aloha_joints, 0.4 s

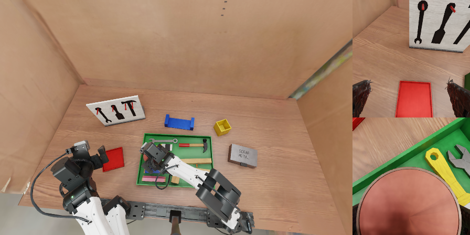R joints 57 115 74 -19 -1 -2, 257 153 43, 26 43 -87, 86 -51 0, 96. L joints 45 40 39 -33 19 13, 222 397 214, 76 32 -56, 38 -92 -1, 97. Camera 62 10 881, 48 3 -87, 8 -100 1
[0.791, 0.702, 0.677, -0.578, 0.333, 0.234, 1.00, 0.991, 2.014, 1.298, -0.339, -0.015, -0.039, 0.99]

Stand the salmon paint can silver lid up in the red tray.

[0.793, 0.701, 0.666, -0.575, 0.334, 0.234, 1.00, 0.993, 2.031, 1.308, -0.331, -0.014, -0.038, 0.99]
